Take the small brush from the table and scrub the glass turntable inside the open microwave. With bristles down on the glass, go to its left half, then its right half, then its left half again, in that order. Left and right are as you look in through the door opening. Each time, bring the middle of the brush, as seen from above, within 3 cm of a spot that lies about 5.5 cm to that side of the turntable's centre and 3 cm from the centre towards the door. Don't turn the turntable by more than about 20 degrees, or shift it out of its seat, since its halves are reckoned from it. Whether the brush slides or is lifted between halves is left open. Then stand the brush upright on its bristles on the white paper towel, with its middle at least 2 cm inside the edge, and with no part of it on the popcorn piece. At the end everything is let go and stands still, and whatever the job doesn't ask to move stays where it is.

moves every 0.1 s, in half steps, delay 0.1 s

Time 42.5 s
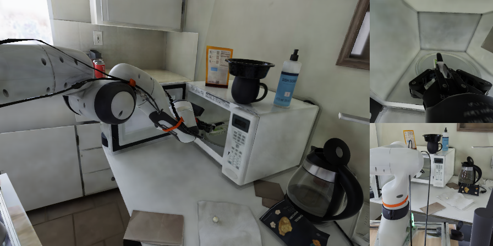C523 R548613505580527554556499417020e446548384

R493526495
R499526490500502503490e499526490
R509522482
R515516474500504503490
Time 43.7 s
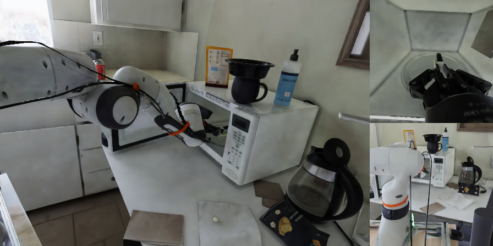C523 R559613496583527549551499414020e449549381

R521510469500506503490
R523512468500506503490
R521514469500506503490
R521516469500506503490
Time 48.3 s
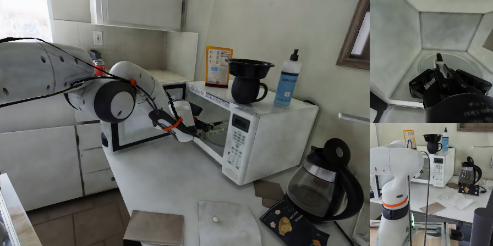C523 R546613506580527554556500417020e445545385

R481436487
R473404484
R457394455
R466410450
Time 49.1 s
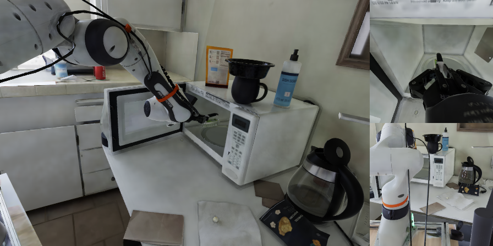C523 R536599500579526556557502418020e439510390

R400492323493504501490
R406506302491504502490
R415506294491504502490
R440492299496512501490
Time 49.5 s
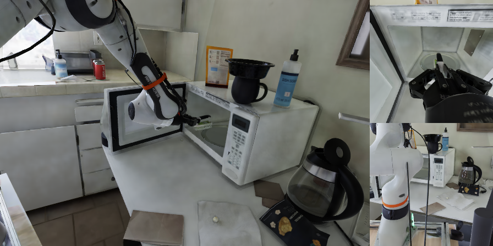C523 R523599481578528555557501418020e432491387

R465466315500520497490
R492452332503528495490
R508450339505532493490e465432462
R526456342506534492490
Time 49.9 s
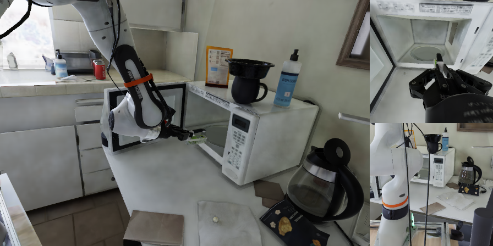C523 R515603454582532548551499414020e428479381

R536460344506536492490
R543464346506536492490
R545466349505536493490
R547466351505536493490
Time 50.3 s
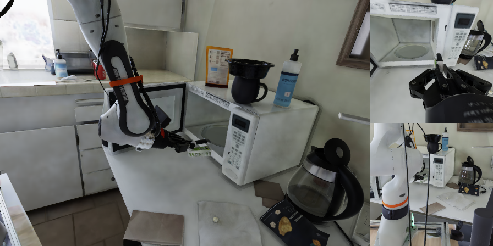C523 R517603429588531535537499407020e426474377

R550466351505536493490
R552466351506536492490
R554466350505538490490
R554468350505538490490
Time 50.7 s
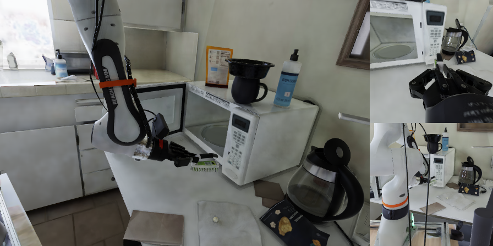C523 R520604406593531521522498403020e427472374

R554470350504538492490
R554470353504536492490
R555470351504536492490
R556476361505536490490
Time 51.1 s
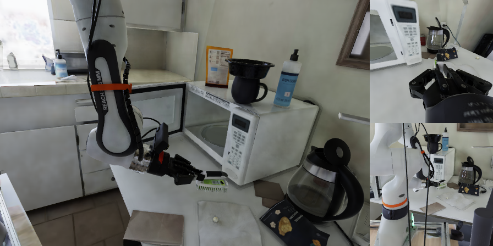C523 R523606383595531506507498400020e430471372

R557484369505536490490
R558498389504530492490
R561516404502522490490
R560530426502516490490
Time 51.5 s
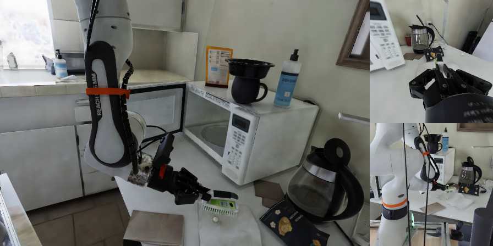C523 R526607364595532492492499400020e435472370

R562540443502510490490
R564542464502504490490
R566540479501500492490
R562524492499500490490
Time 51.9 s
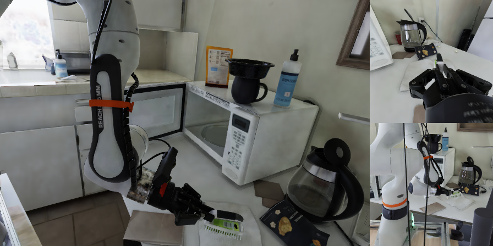C523 R528614353594532487487499401020e440477372

R558508501501500489490
R553494507502500490490e520520502
R549488511502500490490e516512497
R547484510502500490490
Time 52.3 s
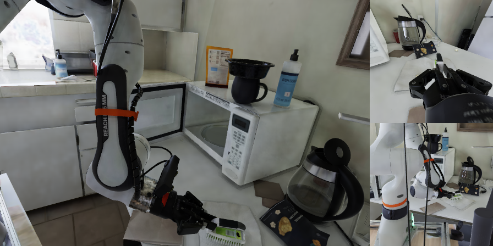C523 R529618351594531487487499401020e442482374

R546484511501500492490
R545484509501500492490
R546484511501500492490
R546484511501500492490
R546484511501500492490
R545486509501500492490
R545486509501500492490
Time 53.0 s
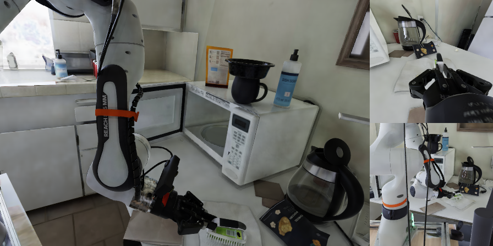C523 R530618352594531487487499401020e442482373

R538488507500500494490
R531492505
R528492505
R526492507
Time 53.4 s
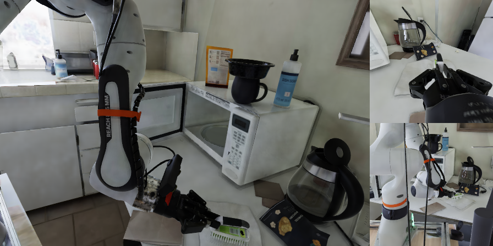C523 R532617352595530487487500401020e443482373

R526492507
R526492507
R526492507
R526492507
R525494505
R517498501
R510500499
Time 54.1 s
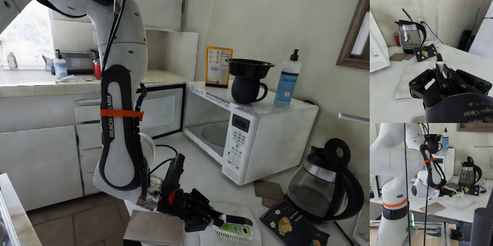C523 R534616353595528487487501401020e443482373

R504502499
hold
hold
hold
R501514502
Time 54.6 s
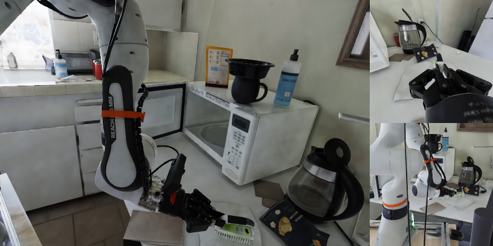C523 R535616353595528487487500401020e444483373

R500528500
R500540500
R500548500
R502546499
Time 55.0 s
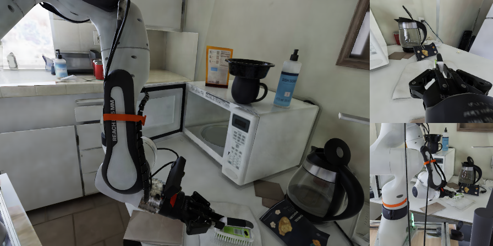C523 R535619353595529488488499401020e445485374

R502540499
R502526496505504496490
R500514497505504496490
R499506496505504496490
